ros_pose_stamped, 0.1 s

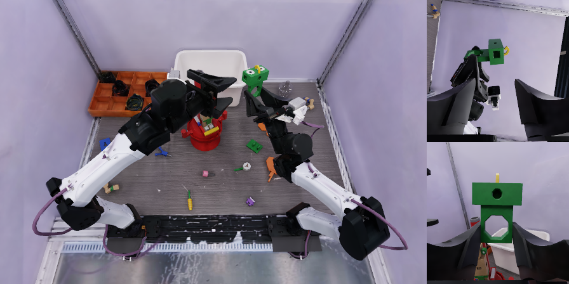R 314 -124 419, 72 37 59, 53 -83 -14, 46. L 269 -39 475, 76 -64 -13, 15 -2 99, 64. Camera -171 7 968, 49 -1 -87, -1 -100 0
right_pose: {position: {x: 0.3136, y: -0.1236, z: 0.4192}, orientation: {x: -0.449, y: -0.067, z: -0.846, w: 0.280}}
right_gripper: {position: 0.0463}
left_pose: {position: {x: 0.2692, y: -0.0394, z: 0.4752}, orientation: {x: 0.669, y: 0.343, z: 0.253, w: 0.609}}
left_gripper: {position: 0.0637}

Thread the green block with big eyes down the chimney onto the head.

right_pose: {position: {x: 0.3010, y: -0.1151, z: 0.4167}, orientation: {x: -0.429, y: -0.096, z: -0.850, w: 0.290}}
right_gripper: {position: 0.0304}
left_pose: {position: {x: 0.2692, y: -0.0394, z: 0.4753}, orientation: {x: 0.669, y: 0.343, z: 0.253, w: 0.609}}
